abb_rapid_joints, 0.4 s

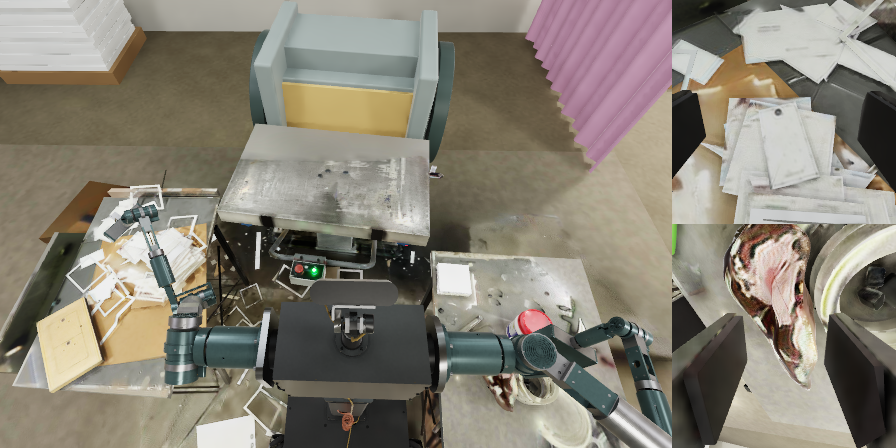R joints 7 -42 -19 -117 100 92 7, 58 -575 160, -11 38 -92, -40 -86 -31, 36. L joints -116 -69 67 -84 14 81 -30, 515 885 180, 33 58 -75, 87 -50 0, 73. Camera -190 21 1320, 54 3 -84, 3 -100 -1
T_ROB_R: MoveAbsJ [6.8,-41.8,-18.5,-116.6,99.9,92.2,7.1], vmax, fine, tool0;
T_ROB_R: g_MoveTo 35.6;
T_ROB_L: MoveAbsJ [-116.2,-69.2,67.2,-84.4,14.3,80.6,-30.3], vmax, fine, tool0;
T_ROB_L: g_MoveTo 73.3;

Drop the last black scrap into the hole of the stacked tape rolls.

T_ROB_R: MoveAbsJ [6.0,-13.4,-20.8,-117.7,104.4,85.4,45.8], vmax, fine, tool0;
T_ROB_R: g_MoveTo 35.5;
T_ROB_L: g_MoveTo 74.0;
